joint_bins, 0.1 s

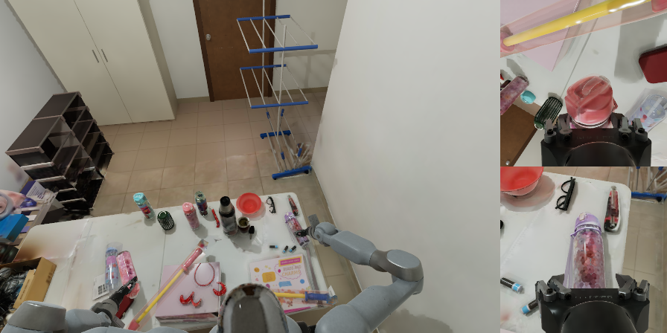R joints 12 28 -81 91 96 -27 14, 569 -328 92, 51 15 -85, 27 -96 0, 83. L joints 85 32 31 -111 31 27 -27, 353 563 183, 73 0 -68, -37 84 -39, 64. Camera -74 -5 1375, 68 -4 -73, -10 -99 -3

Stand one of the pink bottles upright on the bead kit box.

128 128 128 128 128 128 128 209 121 131 127 119 126 120 128 60
